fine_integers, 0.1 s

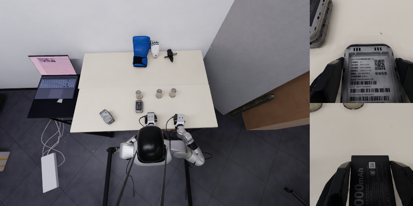R 232 -210 64, 82 -7 -56, -8 -100 1, 48. L 260 7 22, 81 0 -59, -1 -100 -1, 63. Camera 0 -15 1006, 35 -2 -94, -6 -100 0
23222,-20974,6368,27318,-1028,14485,4847,25969,678,2199,-27945,131,-14286,6286

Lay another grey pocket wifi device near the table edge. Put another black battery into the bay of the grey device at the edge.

23219,-20968,6363,27323,-1029,14484,3720,26052,781,2364,-27853,113,-14387,5172
